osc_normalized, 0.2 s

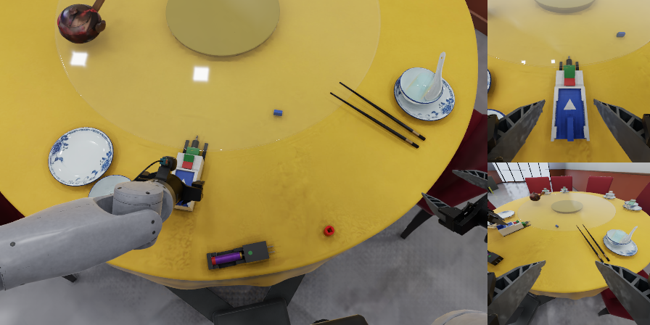R 250 -402 195, 75 30 -59, 37 -93 0, 82. L 402 111 67, 51 -20 -84, -36 -93 0, 83. Camera 104 19 856, 37 -7 -93, -19 -98 0

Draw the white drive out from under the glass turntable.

[0.000, 0.000, 0.000, 0.000, 0.000, 0.000, -0.99, 0.051, -0.022, -0.108, 0.012, 0.011, 0.001, -1.00]
